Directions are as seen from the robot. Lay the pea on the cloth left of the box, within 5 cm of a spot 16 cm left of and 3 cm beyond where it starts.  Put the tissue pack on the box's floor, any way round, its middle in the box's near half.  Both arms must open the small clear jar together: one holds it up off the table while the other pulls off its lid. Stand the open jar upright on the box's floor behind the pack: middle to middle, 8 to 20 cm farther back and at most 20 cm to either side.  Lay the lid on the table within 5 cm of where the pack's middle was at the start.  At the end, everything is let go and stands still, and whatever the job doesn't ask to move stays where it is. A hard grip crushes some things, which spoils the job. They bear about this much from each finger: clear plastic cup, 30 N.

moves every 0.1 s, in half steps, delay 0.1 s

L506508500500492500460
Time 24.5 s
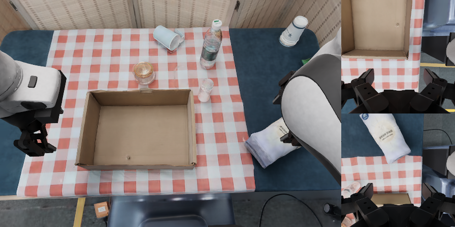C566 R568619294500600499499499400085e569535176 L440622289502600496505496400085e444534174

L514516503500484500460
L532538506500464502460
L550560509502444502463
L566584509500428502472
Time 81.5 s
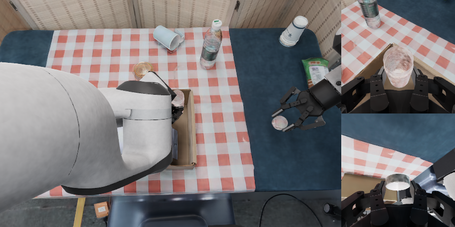C566 R589658309438572469542497409043e581536250 L510659325552575542564498423044e456532234

R547582472504500504490 L499552522
R541592474504500504490 L499558522
R529574481504500506490 L501550522
R517574489504500506490 L501550522
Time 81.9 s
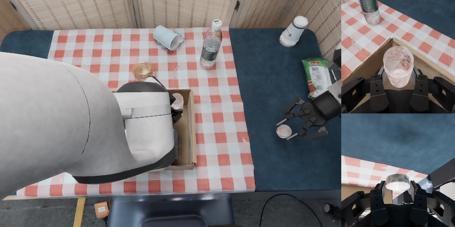C566 R596668305438572469542497409043e584540255 L509665325552574542564498424044e457533238

R508568496506500506490 L501546522
R504564504506502506490 L501544522
R502552506506502506490 L501538520
R502544508506502506490 L503536520
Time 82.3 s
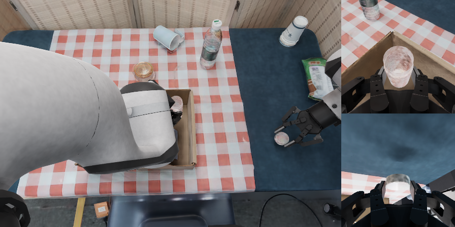C566 R598679302438572468542496409043e586544260 L509670326552574542564498424044e458535242

R499538512506502506490 L503532518
R499534512508502506490 L503530518
R497530512508502506490 L503528516
R497530512508502506490 L503526516
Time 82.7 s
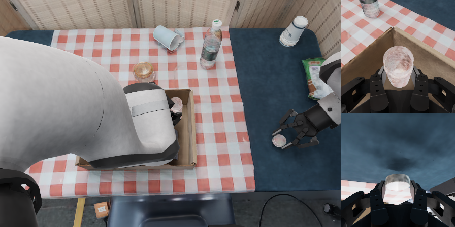C566 R599683302438572468542496409043e587547263 L509673326552574542564498424044e459537245

R497526512506502506490 L503524516
R497524512506502508490 L503524516
R497522512506502508490 L503524516
R499520510508502506490 L501524516
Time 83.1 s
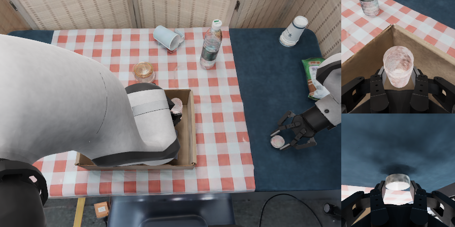C566 R598686302438572468542496410043e587548265 L509674326552574542564498424044e459537246

R499518510508502506490 L501524516
R497512510508502506490 L501522516
R497510510508502506490 L501518516
R497508510508502506490 L503516514
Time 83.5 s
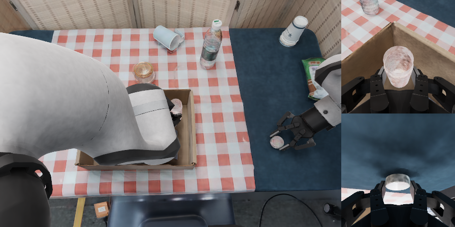C566 R599687302439572468543496410043e588549266 L509676326552574542564498424044e460538247

R497508510506502506490 L503514514
R498506508506502506490 L503514514
R500506506504502504490 L501514512
R498506504 L501512510
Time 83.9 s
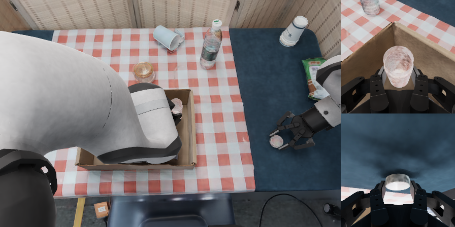C566 R599687303437571470542499409043e589549265 L509676327552574543565499424044e460539247

R498506504 L500506506
R498506502 L496506504
R498506502 L496506502
R498506502 L496506500
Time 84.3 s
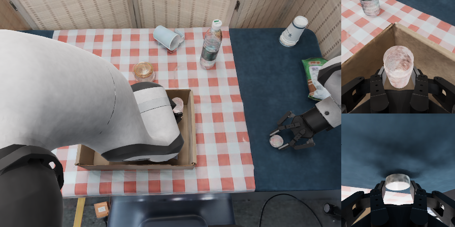C566 R599687303436571471541500409043e589549265 L510677328552574544564500424044e461539248

R498506502 L496506500
R498506502500500500527 L496506500500500502513
R498506502500500500527 L496506500498500502513
R498506502500500500527 L496504500498500502510
R498504502498498500521
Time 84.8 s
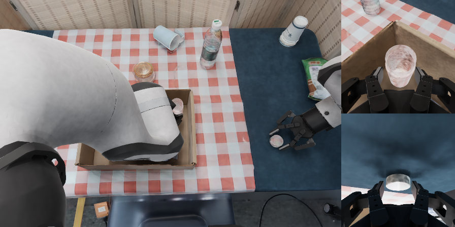C566 R598688304436571471541500409057e589550266 L509678328551574543565500424057e461540249

R500494500498498500512 L498482496
R502484500 L494470492
R506462498 L487448485
R508440496 L483428479
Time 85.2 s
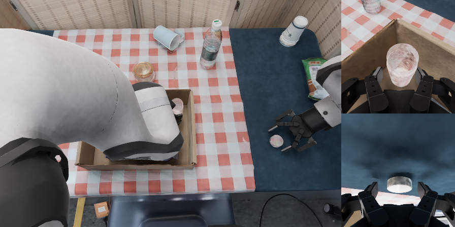C566 R599688304436571471541500409069e590550266 L509678329551575543565501424057e461540249

R512410495 L475412471
R517384489 L472402461
R519366487 L461386448
R521360483 L451374439
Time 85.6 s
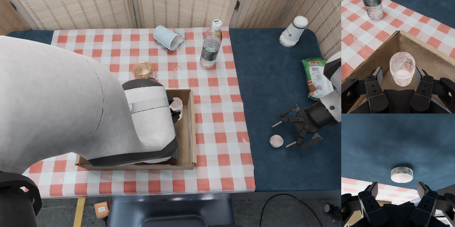C566 R600680306436571471542502409069e589547263 L507669329550575543564501423057e458535242

R517372481494502498500 L445370433
R513388479494502498500 L443372431
R507414478494502498500 L451396435
R503436476492500500500 L461424440
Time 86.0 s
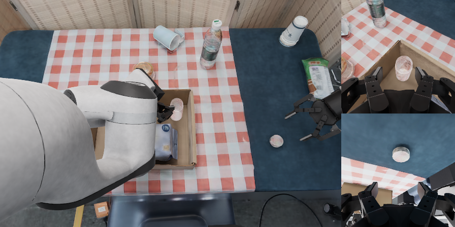C566 R603664307436572473542503409069e588541255 L501653325551575543564501423057e453529226

R499458476492500500500 L475456449
R499472476490500499500 L484480457
R499480476490500497500 L492494466
R499480476490500497500 L495498472
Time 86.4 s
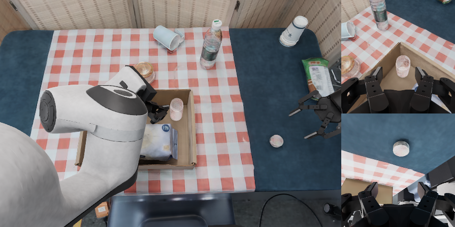C566 R603660307435571473542503409069e587539252 L497645321550574545565502424057e449527214

R499480478492500498500 L497498476
R499480478492500500500 L497496480
R499482482494500500500 L497494488
R499486488 L496494494
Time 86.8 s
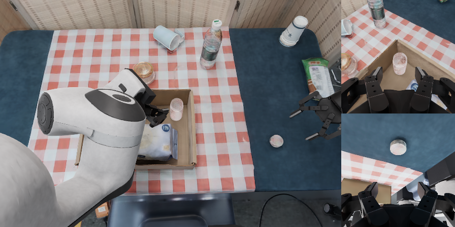C566 R604659305436571471542501409069e587539252 L497646318551575543564500423057e449527213

R496492494 L498496498
R496496496
R494502498
R494504498 L502502502
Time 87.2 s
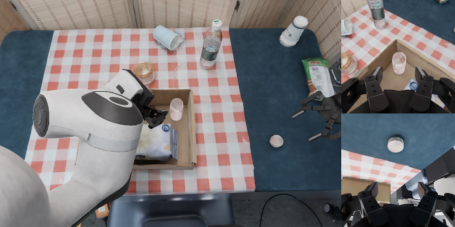C566 R604657304436571471542500409069e587538250 L497645317551574543564500424057e448526210

R496504498 L502502504
R498504498 L502502504
L502502504
L502502504
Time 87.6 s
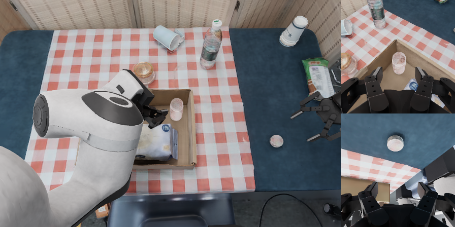C566 R603658304436570470542499409069e586538251 L497645317551574543564500423057e448526211

L502502504
L502502504
L502502504
L502502504
L502502504
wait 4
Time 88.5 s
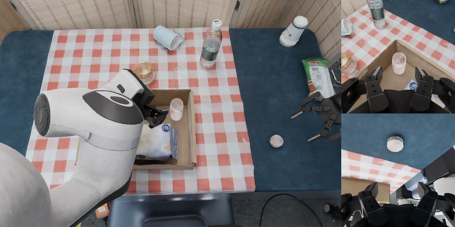C566 R603658304436571470542499409069e586538250 L497645318551574543564500423057e449526211

hold
hold
hold
hold
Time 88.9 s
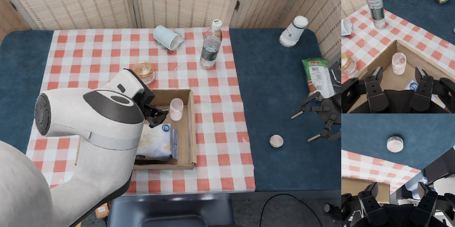C566 R603658304436571470542499409069e586538250 L497645318551575543564500423057e449526211

hold
hold
hold
hold
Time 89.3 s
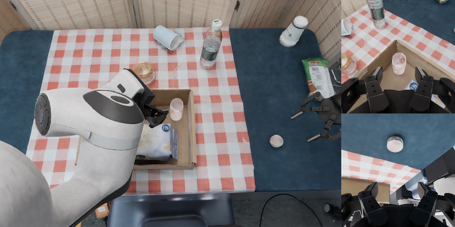C566 R603658304436571470542499409069e586538250 L497645318551575543564500423057e449526211

hold
hold
hold
hold
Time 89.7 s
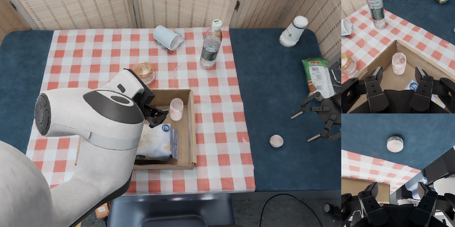C566 R603658304436571470542500409069e586538250 L497645318551575543564500423057e449526211

done
